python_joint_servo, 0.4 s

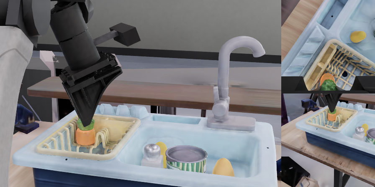R joints 10 122 115 -75 20 65, 422 54 101, 18 -31 -93, -83 -56 2, 25. Camera -256 -242 356, 93 26 -28, 27 -96 0
arm.servo_j([0.175, 2.130, 2.001, -1.310, 0.348, 1.129])
arm.gripper.move(0.025)

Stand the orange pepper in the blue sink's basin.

arm.servo_j([0.179, 2.120, 2.269, -1.504, 0.359, 1.131])
arm.gripper.move(0.000)
